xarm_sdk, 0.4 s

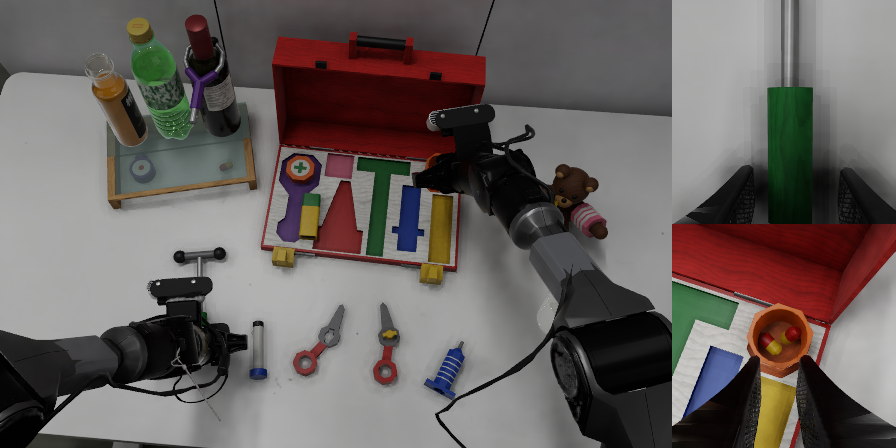R 512 -139 101, 55 18 -82, 30 -95 0, 18. L 232 194 14, 25 6 -97, 18 -98 -1, 41. Camera 4 -22 954, 42 4 -91, 10 -99 0
right.set_servo_cartesian([511.9, -139.1, 100.6, -179.8, -35.2, 17.4])
right.set_gripper_position(154)
left.set_servo_cartesian([231.8, 194.5, 14.5, -179.3, -14.7, 10.0])
left.set_gripper_position(351)

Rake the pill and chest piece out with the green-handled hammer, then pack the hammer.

right.set_servo_cartesian([512.0, -138.9, 100.4, -179.7, -35.3, 17.3])
right.set_gripper_position(150)
left.set_servo_cartesian([232.9, 196.8, 14.4, -179.2, -14.6, 10.8])
left.set_gripper_position(0)
